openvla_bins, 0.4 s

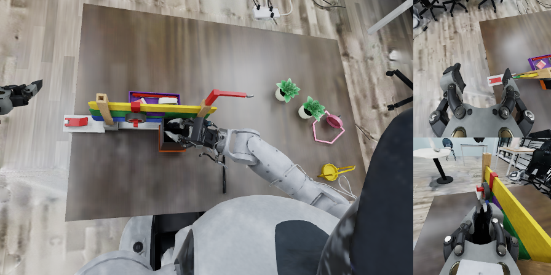R -115 -27 722, -97 -23 -6, 21 -95 24, 21. L -445 -139 562, -4 -65 76, 96 19 21, 86. Camera 875, 26 -24 -94

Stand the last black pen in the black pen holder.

128 128 128 129 127 127 24 128 128 128 128 128 128 181
